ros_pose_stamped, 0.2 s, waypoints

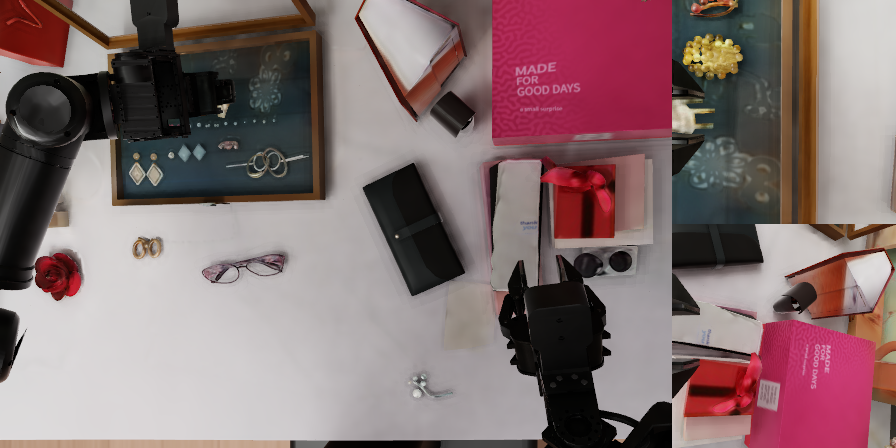R 244 -257 176, 63 11 -76, 17 -99 0, 33. L 481 185 76, 21 1 -98, 4 -100 0, 27. Camera 309 -216 876, -2 27 -96, 1 -96 -27
right_pose: {position: {x: 0.2445, y: -0.2566, z: 0.1758}, orientation: {x: -0.936, y: -0.080, z: -0.342, w: 0.031}}
right_gripper: {position: 0.0333}
left_pose: {position: {x: 0.4810, y: 0.1853, z: 0.0755}, orientation: {x: -0.994, y: -0.019, z: -0.105, w: 0.002}}
left_gripper: {position: 0.0266}

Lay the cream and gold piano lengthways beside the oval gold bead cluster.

right_pose: {position: {x: 0.2445, y: -0.2569, z: 0.1756}, orientation: {x: -0.936, y: -0.080, z: -0.342, w: 0.031}}
right_gripper: {position: 0.0324}
left_pose: {position: {x: 0.4992, y: 0.1947, z: 0.0527}, orientation: {x: -0.994, y: -0.019, z: -0.103, w: 0.003}}
left_gripper: {position: 0.0164}
